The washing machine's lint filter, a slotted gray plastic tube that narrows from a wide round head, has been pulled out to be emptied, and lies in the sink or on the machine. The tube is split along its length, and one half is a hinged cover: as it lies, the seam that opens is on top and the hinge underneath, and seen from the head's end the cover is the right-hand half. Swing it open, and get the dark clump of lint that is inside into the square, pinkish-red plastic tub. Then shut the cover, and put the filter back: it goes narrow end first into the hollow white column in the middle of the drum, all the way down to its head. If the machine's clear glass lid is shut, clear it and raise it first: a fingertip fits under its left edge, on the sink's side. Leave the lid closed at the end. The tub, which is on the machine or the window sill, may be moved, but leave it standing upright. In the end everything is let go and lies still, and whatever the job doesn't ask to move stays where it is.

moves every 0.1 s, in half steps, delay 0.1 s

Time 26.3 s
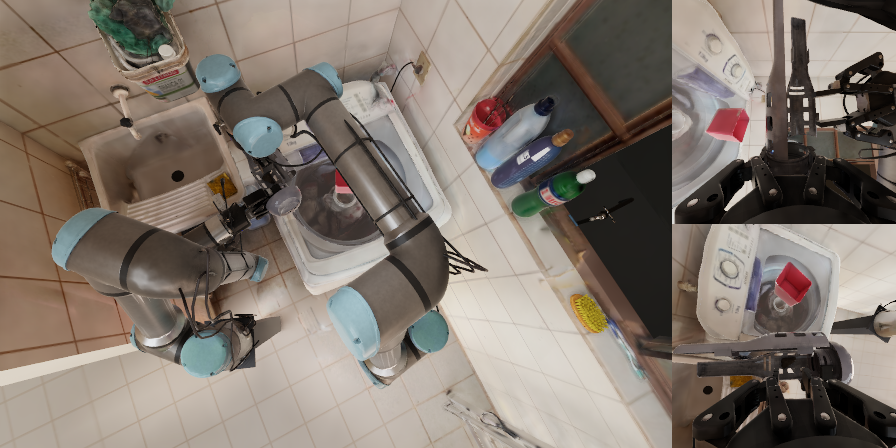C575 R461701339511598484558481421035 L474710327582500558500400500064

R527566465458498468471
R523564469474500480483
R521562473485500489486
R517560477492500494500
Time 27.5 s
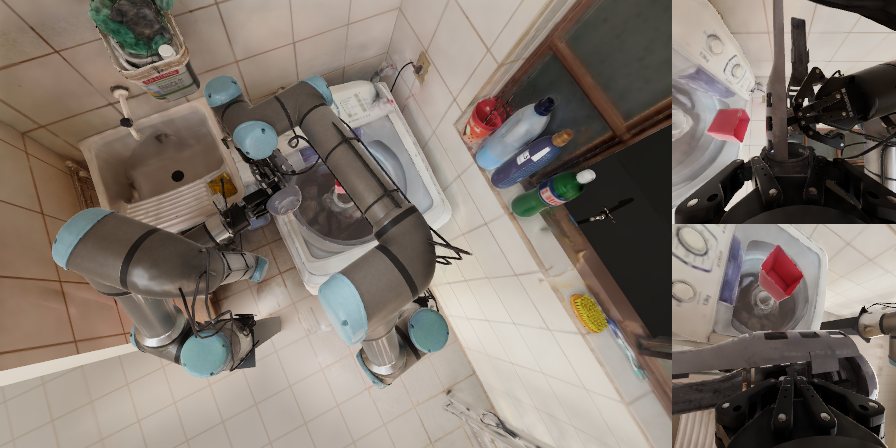C575 R464717335518595475557470423000 L474710327582501558500400500064

R485472525530500521500
R485450522526500520515
R485432519523500517515
R477422529525500518540
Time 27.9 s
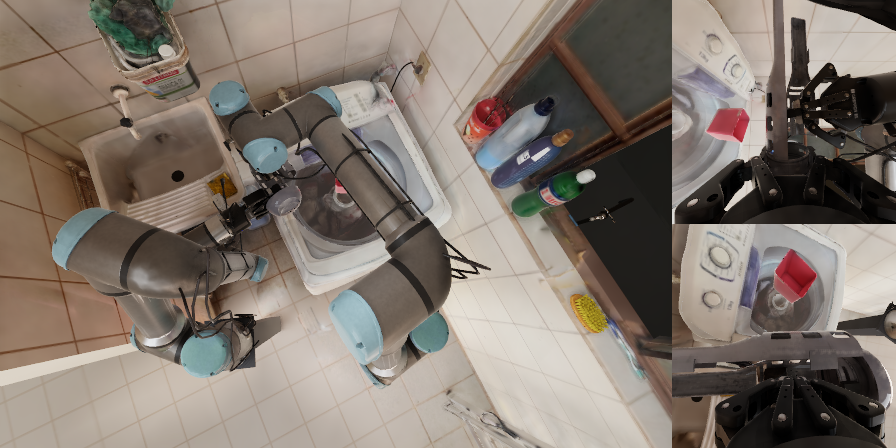C575 R462714339508599489559486420000 L474710327582500558500400500064

R468416537527500521540
R473434533522500515540
R479452524516500512538
R487472515510500508524
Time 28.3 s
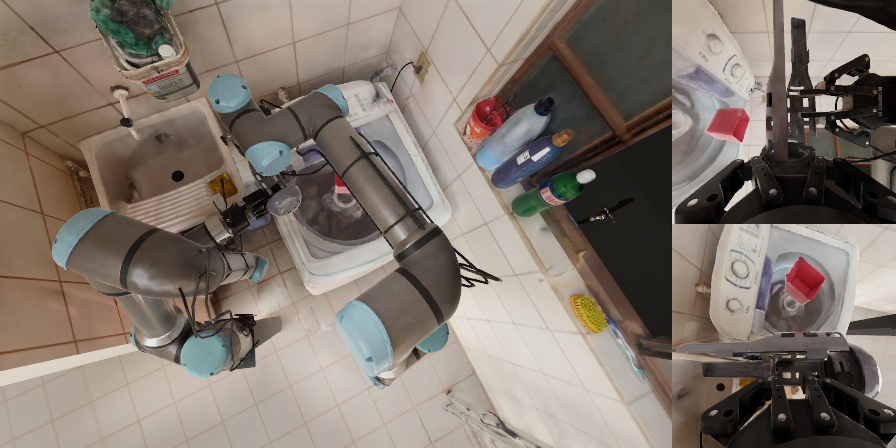C575 R459705342501600498559498420035 L474710327582500558500400500064

R493484507506500503512
R496492504
R497494503
R499496501
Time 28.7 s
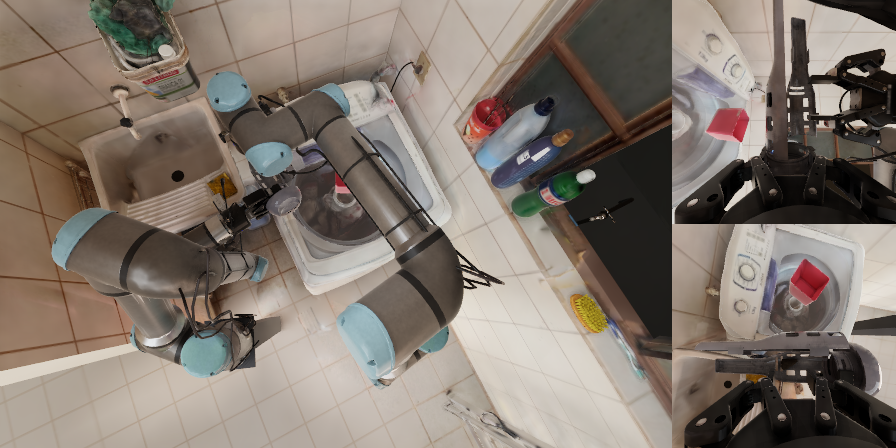C575 R458703343499600501559502420053 L474710327582500558500400500064

hold
hold
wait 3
R499520496513500485500
R500536492526498469500
